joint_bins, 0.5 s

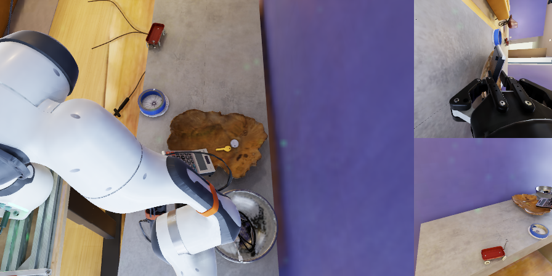R joints -15 38 -10 -119 58 100 -64, 448 9 82, -8 90 -43, 11 44 89, 26. Camera 492 -321 937, 3 45 -89, 100 -7 0

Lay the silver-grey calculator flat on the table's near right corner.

129 128 127 128 128 128 128 0
